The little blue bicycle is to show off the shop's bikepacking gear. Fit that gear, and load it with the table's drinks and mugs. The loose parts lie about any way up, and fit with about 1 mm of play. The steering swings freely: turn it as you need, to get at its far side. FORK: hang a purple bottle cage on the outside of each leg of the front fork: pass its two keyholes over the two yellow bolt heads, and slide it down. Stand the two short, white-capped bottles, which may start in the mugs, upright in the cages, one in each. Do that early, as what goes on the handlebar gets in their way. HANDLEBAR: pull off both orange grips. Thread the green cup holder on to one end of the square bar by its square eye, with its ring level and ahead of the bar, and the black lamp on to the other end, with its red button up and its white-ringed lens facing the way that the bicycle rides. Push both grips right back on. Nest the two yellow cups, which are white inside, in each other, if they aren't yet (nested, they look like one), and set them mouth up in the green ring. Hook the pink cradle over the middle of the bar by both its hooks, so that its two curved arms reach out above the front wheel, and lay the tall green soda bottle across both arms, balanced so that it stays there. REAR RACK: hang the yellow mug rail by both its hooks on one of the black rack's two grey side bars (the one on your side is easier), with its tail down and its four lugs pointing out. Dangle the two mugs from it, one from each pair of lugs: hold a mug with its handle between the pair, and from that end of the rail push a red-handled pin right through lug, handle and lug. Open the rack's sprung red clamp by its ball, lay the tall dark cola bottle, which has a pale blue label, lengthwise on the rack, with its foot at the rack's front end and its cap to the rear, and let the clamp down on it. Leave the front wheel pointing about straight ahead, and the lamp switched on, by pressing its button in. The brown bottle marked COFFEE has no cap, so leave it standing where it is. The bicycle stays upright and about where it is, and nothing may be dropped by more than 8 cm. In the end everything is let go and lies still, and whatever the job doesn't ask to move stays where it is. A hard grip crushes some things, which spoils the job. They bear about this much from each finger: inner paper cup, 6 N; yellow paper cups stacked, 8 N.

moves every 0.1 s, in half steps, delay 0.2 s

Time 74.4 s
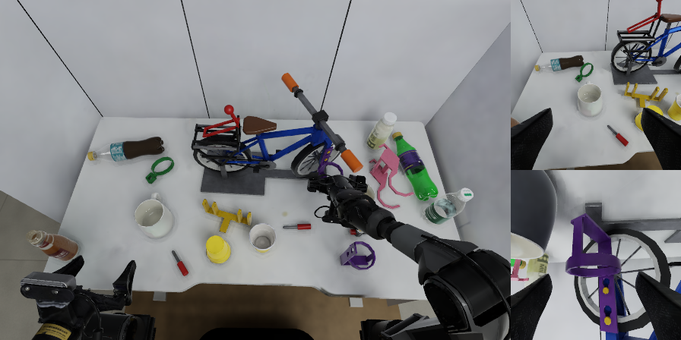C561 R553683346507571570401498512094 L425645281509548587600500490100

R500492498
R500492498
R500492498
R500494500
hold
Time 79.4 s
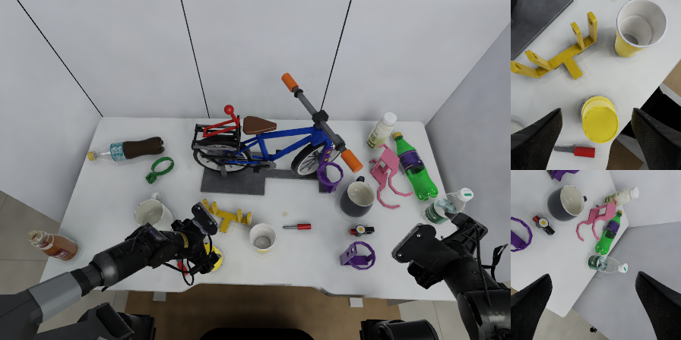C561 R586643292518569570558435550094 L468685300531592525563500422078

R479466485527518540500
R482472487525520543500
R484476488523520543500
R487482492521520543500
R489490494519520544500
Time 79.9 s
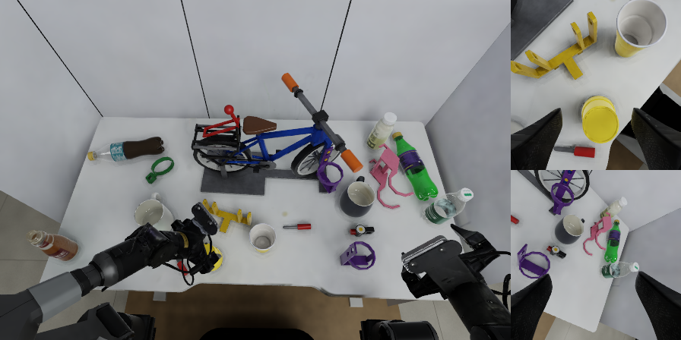C561 R581638288508561579580449532094 L468685300531592525563500422078

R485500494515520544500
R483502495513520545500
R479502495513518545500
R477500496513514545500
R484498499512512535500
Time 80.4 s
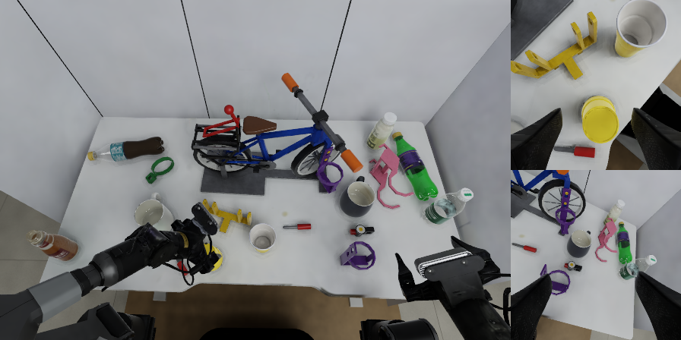C561 R578639285501556583595473518094 L468685300531592525563500422078

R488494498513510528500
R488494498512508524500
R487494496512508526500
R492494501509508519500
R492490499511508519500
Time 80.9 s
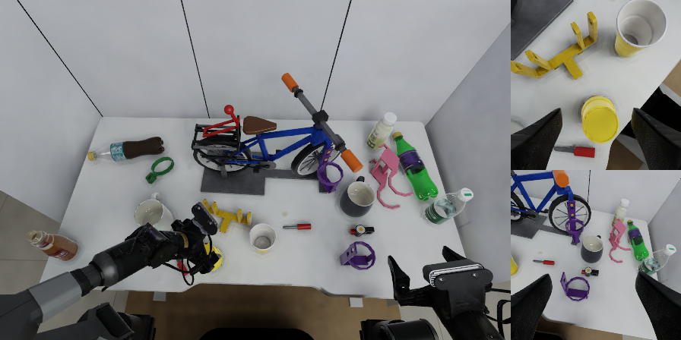C561 R576640282495551586599492511094 L468685300531592525563500422078

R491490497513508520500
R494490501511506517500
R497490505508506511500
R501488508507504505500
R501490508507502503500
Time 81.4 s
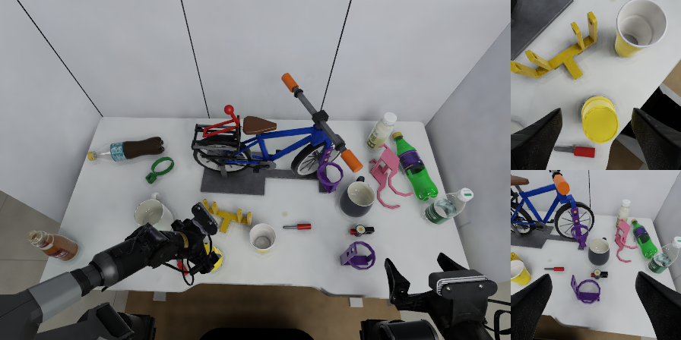C561 R574640281493548588600502507094 L468685300531592525563500422078

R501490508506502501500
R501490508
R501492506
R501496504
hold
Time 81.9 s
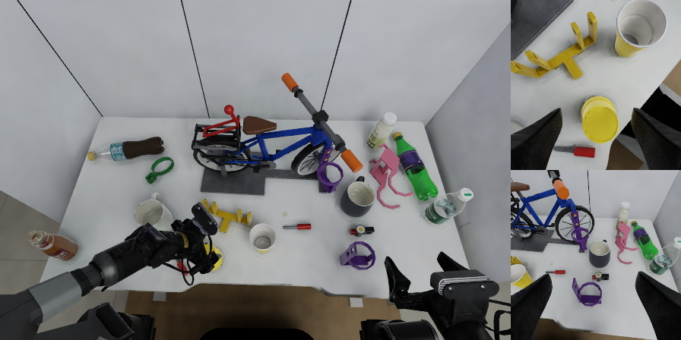C561 R574639281493546589600503506094 L468685300531592525563500422078

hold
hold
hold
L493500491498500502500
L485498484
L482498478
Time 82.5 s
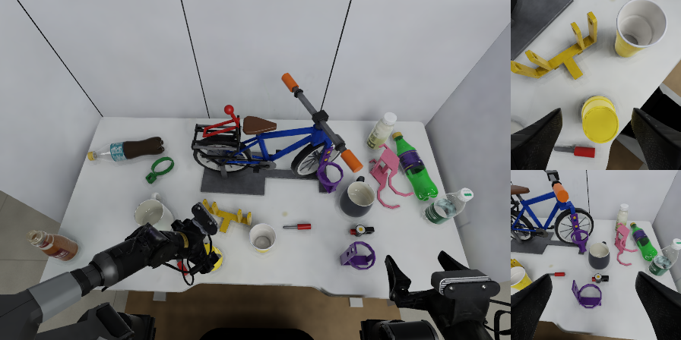C561 R574639281493545589600503506094 L468685300531592525563500422078

L480498479
L481500481499502504500
L481500483499502506500
L481500483499500506500
L481500485499500506500
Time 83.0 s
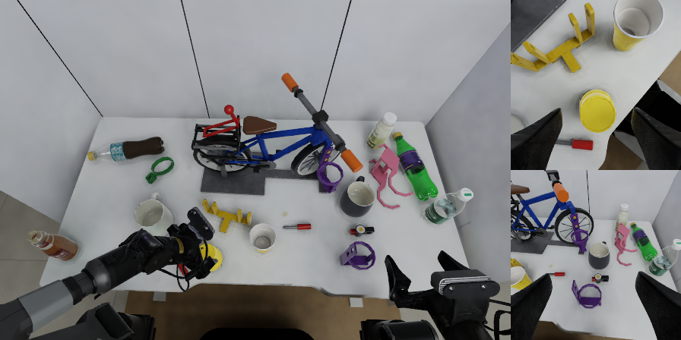C561 R574639281493545589600503506094 L466685297531592525562500422078

L484500486
L486500490
L491500493
L493500495
L493498497
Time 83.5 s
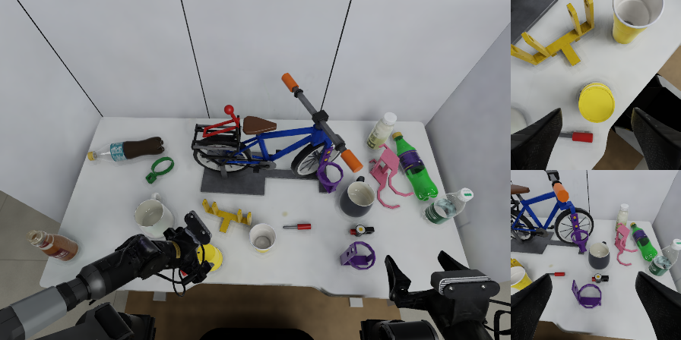C561 R574639281493545589600503506094 L464685295529592525563501422078

L493498497
L493498497
L496500499
L496500499
hold
hold
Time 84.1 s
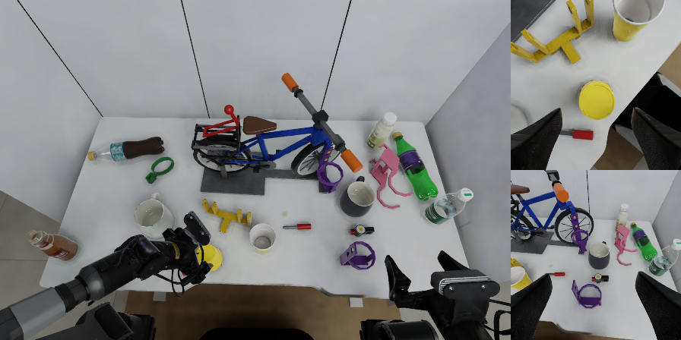C561 R574639281493545589600503506094 L463685295528593525562502422078

hold
hold
L505514505500500500486
L509530509502500500486
L509526509502500498493
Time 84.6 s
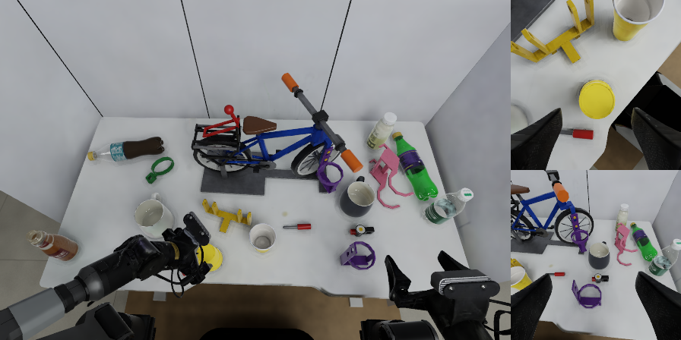C561 R574639281493545589600503506094 L463685294528593524562502422071

L512526512
L514524514
L514526514
L514520510
L511516508503500495500
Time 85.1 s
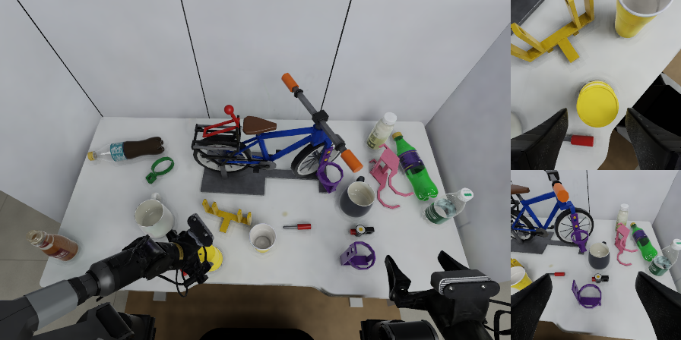C561 R574639281493545589600503506094 L464691296528593524562502422064

L511516508
L510516511
L512518510
L512518510
L509512509
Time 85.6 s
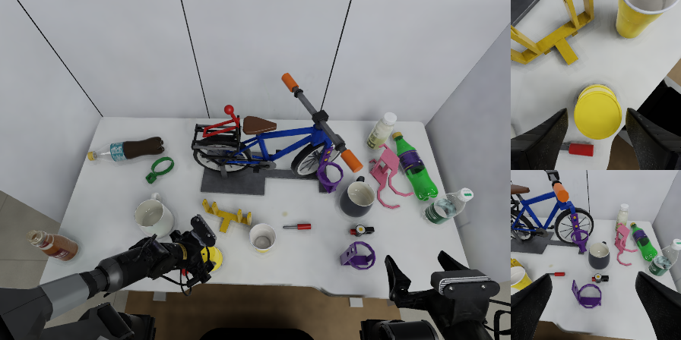C561 R574639281493545589600503506094 L465694297528593525562502421064

L507506507
L505502505
L505502505
L505502505
L503502504
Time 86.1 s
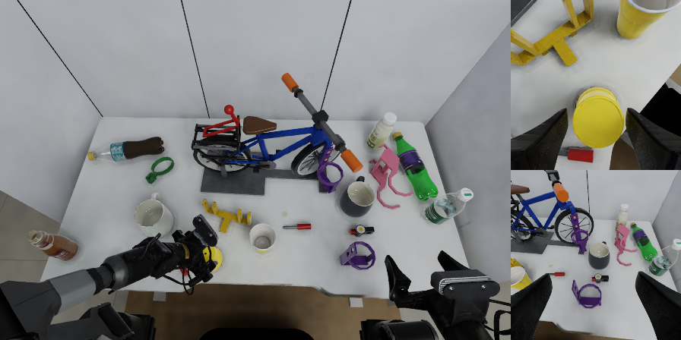C561 R574639281493545589600503506094 L466696297529592525562502421064

hold
hold
hold
hold
hold
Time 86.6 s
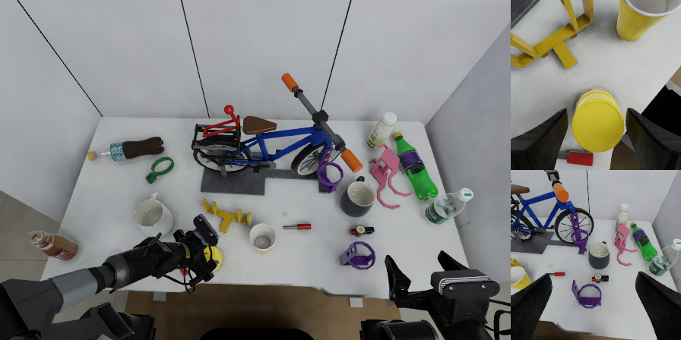C561 R574639281493545589600503506094 L466696298529592526562502421064

hold
hold
hold
hold
L500500500502500500493
L500500500502500500493
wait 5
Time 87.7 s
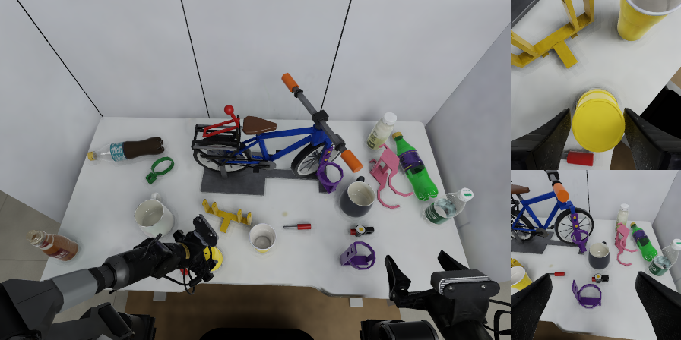C561 R574639281493545589600503506094 L466696298529592526562502422058

hold
hold
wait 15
R490494502500494498500 L500480500
R481488505501486496500 L500458500
R465474508505476493500 L502436498498498498500
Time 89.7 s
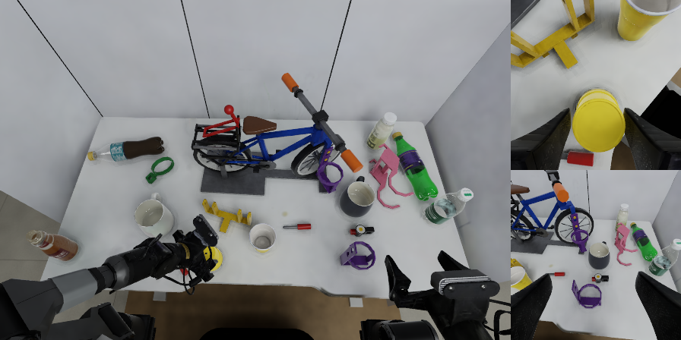C561 R574639282493545589600503507094 L466695298530592527562503422058

R455460509509470493500 L505424495495496497500
R447450510513464492500 L521422493492492487500
R443446511515462492500 L537424490488490478500
R453454507513470494500 L535442488488490478500
R453454507515470496500 L543442489487490472500
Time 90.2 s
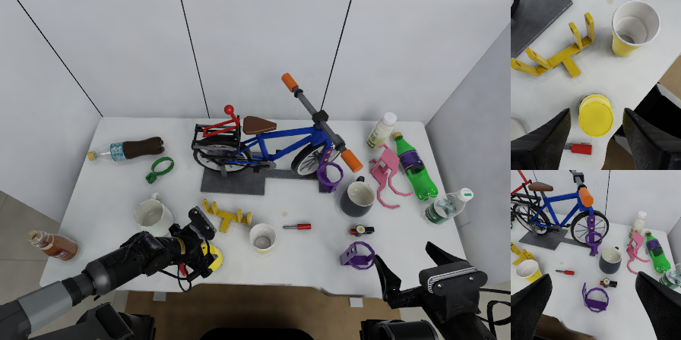C561 R565635284478544587597497526094 L469681298535590527565498424058

R449454508515468496500 L549438490489492469500
R457458507514472496500 L547444493489494471500
R455458507514470496500 L548440495491494469500
R453456509515468496500 L550434494491494467500
R457458509515470494500 L546436495491494471500
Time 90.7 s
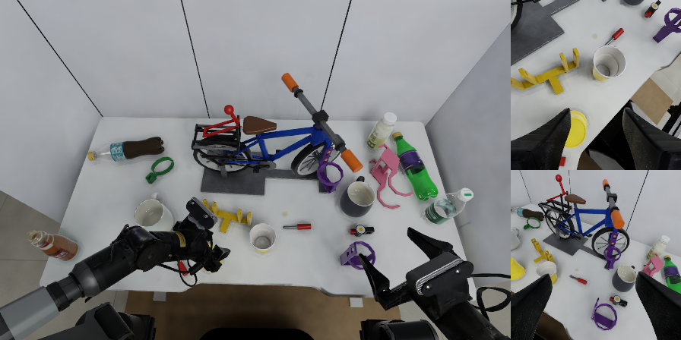C561 R556629285462540583589492545094 L478670297551582525568480430058

R457458509515470494500 L546430495491496469500
R455458507515470496500 L548426495491496467500
R457460507515472496500 L546428495491498469500
R459460507515472496500 L544422495493498469500
R457460507517470495500 L541418493493498467500
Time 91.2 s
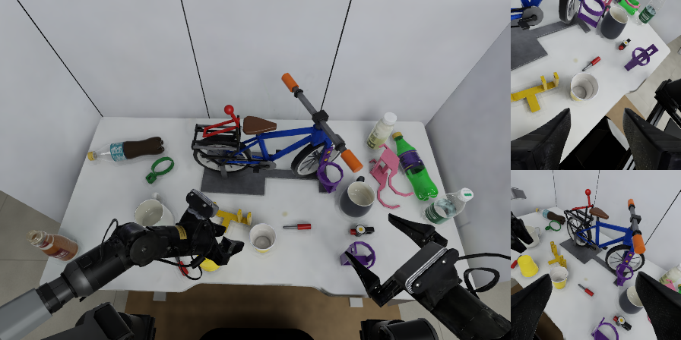C561 R547623288446536576577484562094 L487657297567570525565461435058

R459462507517472495500 L540420494493498467500
R460464504517472495500 L538416494493500467500
R460464504515470494500 L538410494493500467500
R462466502515470494500 L534412495493500467500
R461468498515468494500 L530410495493500467500
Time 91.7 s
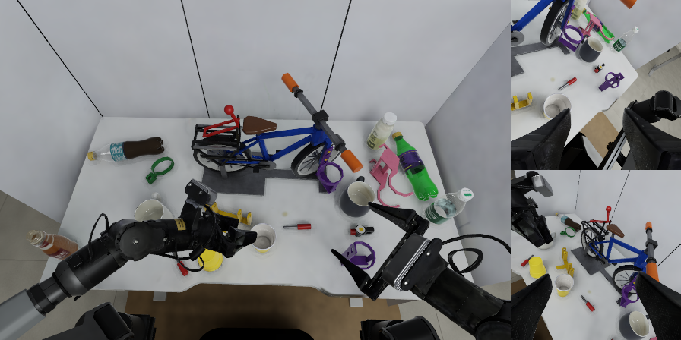C561 R540619289436533569565475572094 L494643297578557525558447439058

R459472494515466496500 L527408494493500467500
R459474494514468496500 L526408496493500467500
R461478494514470496500 L520412497493500469500
R467478493514474496500 L516420498493500471500
R470480492512476498500 L512428498496500476500
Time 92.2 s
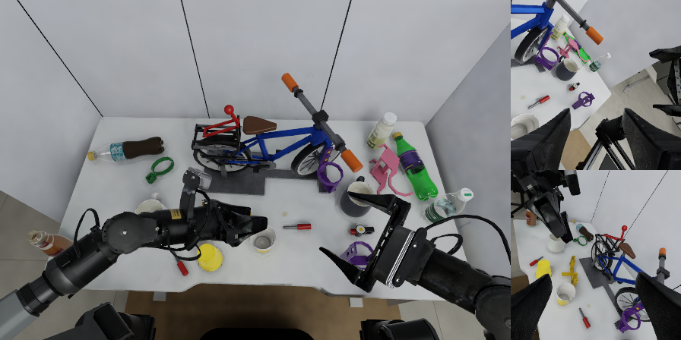C561 R532614291423531557546465581094 L500625298589538525545430444058

R474482492510480498500 L510438498497502480500
R480484491506486499500 L506458499498502486500
R484484490506488501500 L504464497498502488500
R487484492506488501500 L502468498498502490500
R487484494506490501500 L502466498500502490500
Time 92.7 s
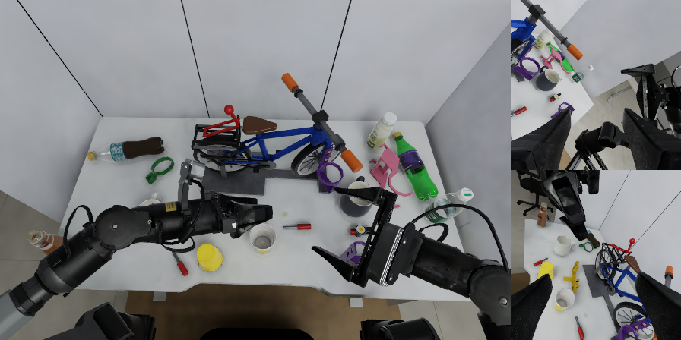C561 R528613291418530550537460584094 L502616298593528525537424447058

R487484492506490501500 L502468498500502490500
R487484494504490501500 L502468498500502490500
R487484494504490501500 L502468498500502490500
R487484492506490501500 L502468500500502490500
R490486489504492501500 L500472500501502492500
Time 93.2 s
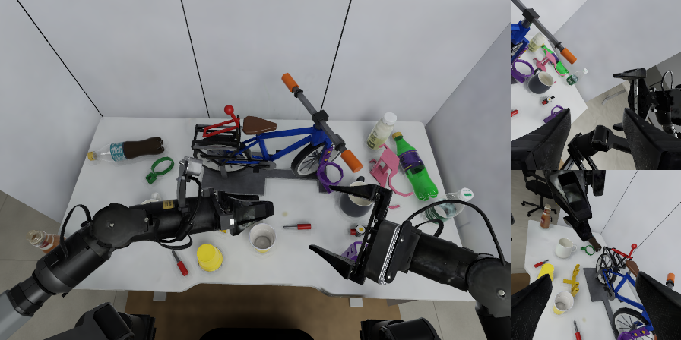C561 R526612292416528547533458584094 L502612297594523525533421448058

R492488489504494501500 L500478500
R494488491502494502500 L500484498
R494488491502494502500 L500488498
R494488491 L500488498
R497492492 L500488498
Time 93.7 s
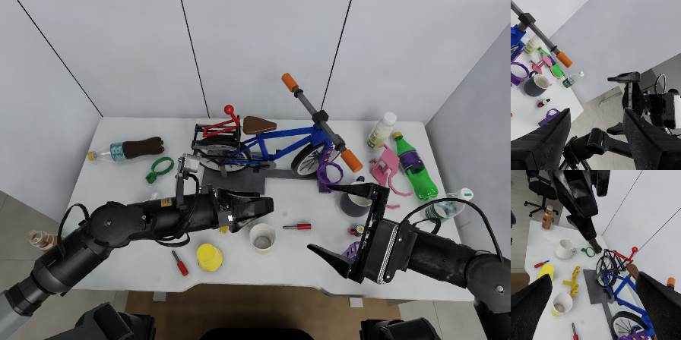C561 R525611291415528545531457585094 L502610298595521525531420448058

R497496496 L502490498
L502496498
hold
hold
hold
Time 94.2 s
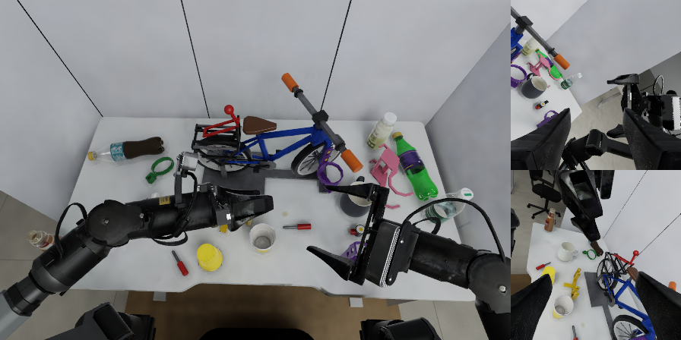C561 R525610291414527544530456585094 L502608298595519525530421447058

hold
L498520500501500508500
L496538499504500514500
L489564496506502523519
L485586494507502531519
L476594492508504537510
L472594488510504537500
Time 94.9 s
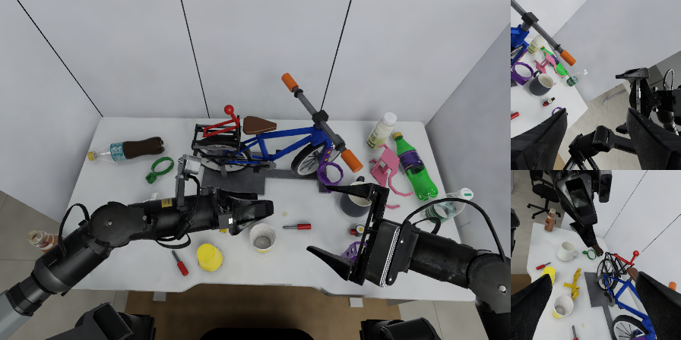C561 R525610291414527544530456585094 L501616298593527525537425445075

L474578488507504531500
L472578490507504531500
L466580491507504533500
L470572491507504529500
L466574491507504531500
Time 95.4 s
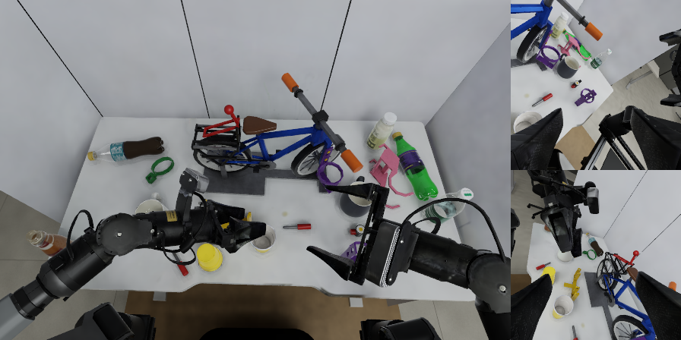C561 R525610291414527544530456585094 L496630296586545524549438439076

L461578494507504533500
L465572493507504529500
L461574494507506529500
L457576495507506531500
L461566496507504529500
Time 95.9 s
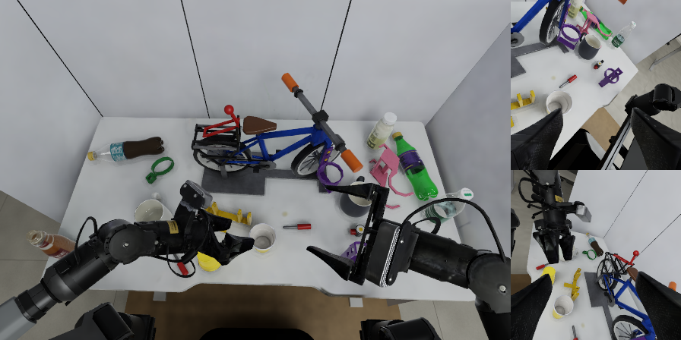C561 R525610291414527544530456585094 L490644295576561523558452434076

L455568497509504531500
L449572498509504533500
L455564497507504529500
L451564498507506531500
L447566498507506533500
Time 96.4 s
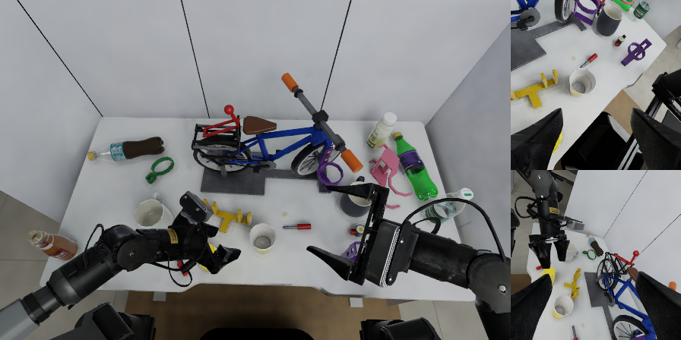C561 R525610291414527544530456585094 L481659294561576524564470429076

L451560498507504529500
L447560496507506531500
L443562497507506531500
L449554498506506527500
L453550499506506525500
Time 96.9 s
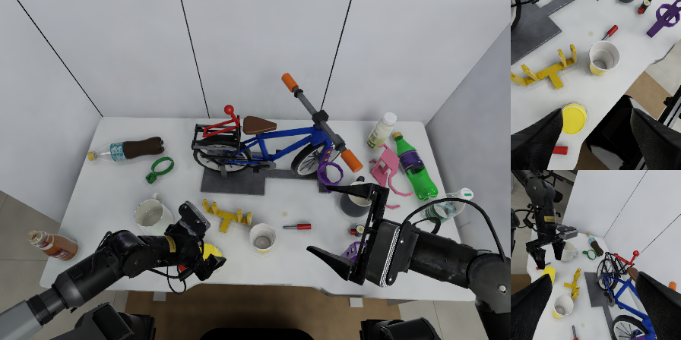C561 R525610291414527544530456585094 L471670293545586525565487425076

L460544500506504523500
L464540502505504521500
L470534503505502517500
L483532505504502512500
L493530505503500506500
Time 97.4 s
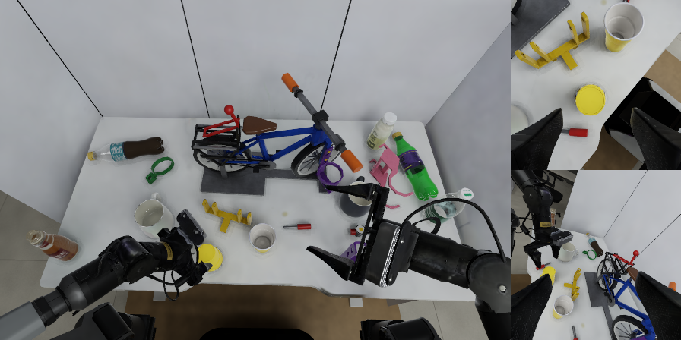C561 R525610291414527544530456585094 L463678293533591526562500422076

L499526508
L501524508
L503522508
L503522508502500502500
L501520508
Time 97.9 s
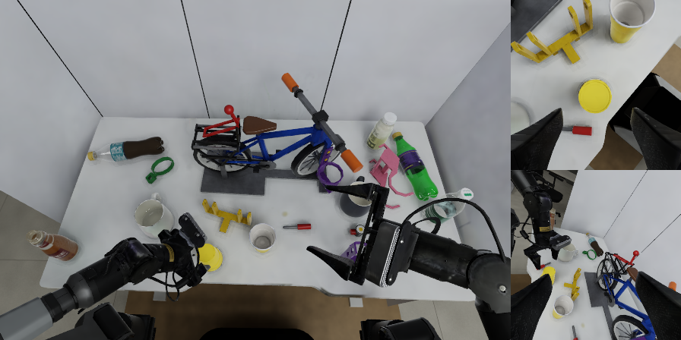C561 R525610291414527544530456585094 L462682293530592526562501422076

L501514506
L501510504
L500508502
L498508502
L498506502
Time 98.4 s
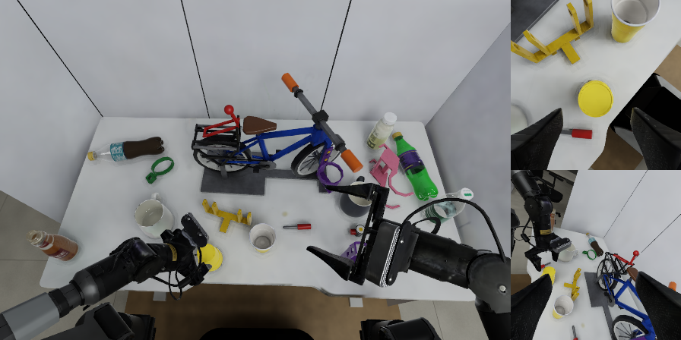C561 R525610291414527544530456585094 L463684294530592526562501422076

L498506502
L500504502
hold
hold
hold
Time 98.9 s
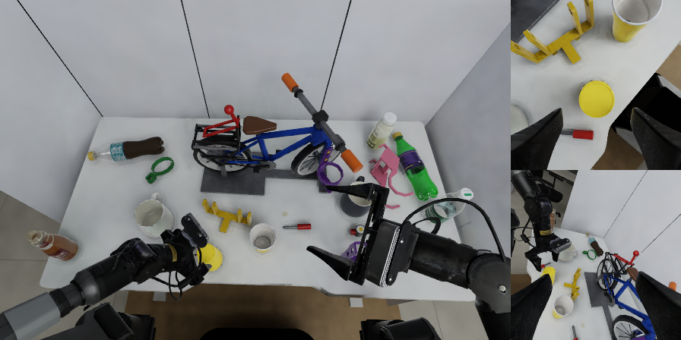C561 R525610291414527544530456585094 L463685294530592526562502422076

hold
L505512503500500500488
L507522507498500502488
L509528509498500502493
L512530510
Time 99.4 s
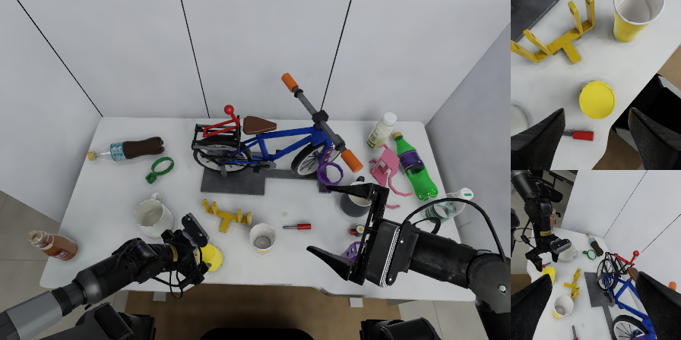C561 R525610291414527544530456585094 L463686295529592526563502422065

L509520507
L509518505
L509518505
L509518505498502500500
L507512503
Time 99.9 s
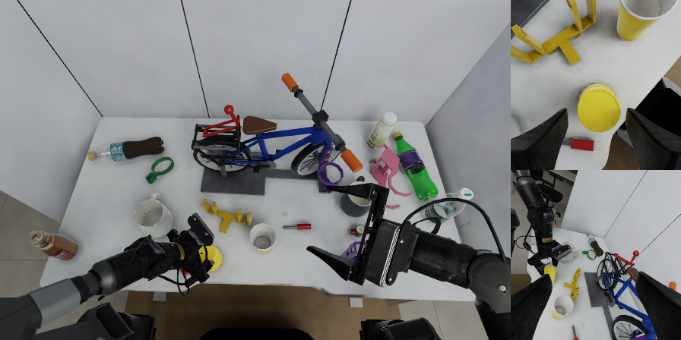C561 R525610291414527544530456585095 L465692296528592526563502422064

L507510503
L507510505
L509512505
L509514505
L505510503
